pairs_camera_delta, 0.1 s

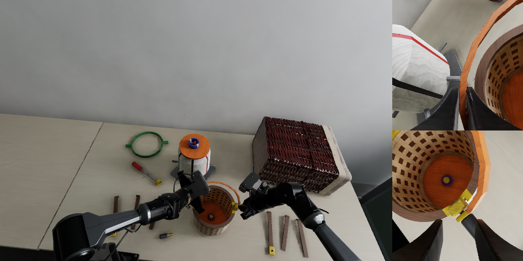R 179 276 774, -43 44 79, 71 -37 60, 30. L 12 219 826, 43 -4 90, 49 85 -19, 7. Camera 962, 3 -66 -75

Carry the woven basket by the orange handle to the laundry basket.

R: position x=-18 y=-12 z=-12 rotation rx=-9.5 ry=+5.4 rz=+20.9 grip=+1 | L: grip=-7
